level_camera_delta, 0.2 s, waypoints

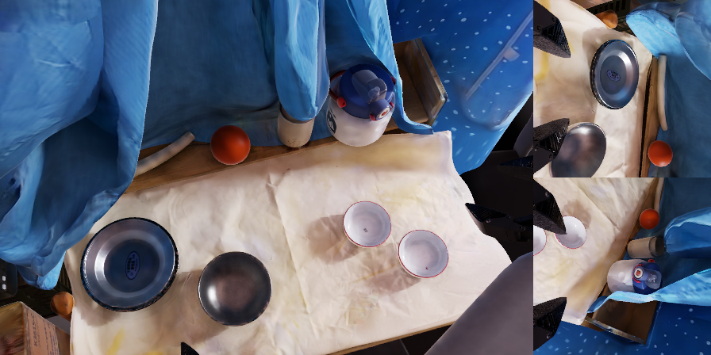R 314 666 272, -55 64 53, 69 0 72, 79. L -162 771 51, -19 58 79, 96 -6 27, 75. Camera 880, 0 92 39, 100 0 0

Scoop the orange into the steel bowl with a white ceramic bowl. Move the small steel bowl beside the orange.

R481530507492489495485 L513508516497505496481
